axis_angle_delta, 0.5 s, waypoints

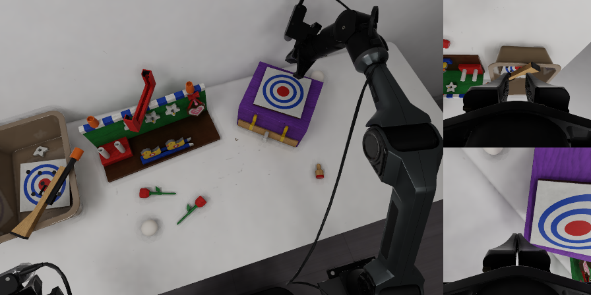R 572 -340 152, 46 22 -86, -75 61 -25, 0. L 200 331 209, 62 13 -78, -16 99 3, 22. Camera 130 -7 767, 37 -11 -92, -30 -96 0

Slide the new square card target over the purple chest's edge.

right position: -1.0 0.9 -3.5; rotation: -0.46 -0.26 -0.85 0.2; gripper: 0.0
left position: 0.0 0.0 0.0; gripper: 2.2
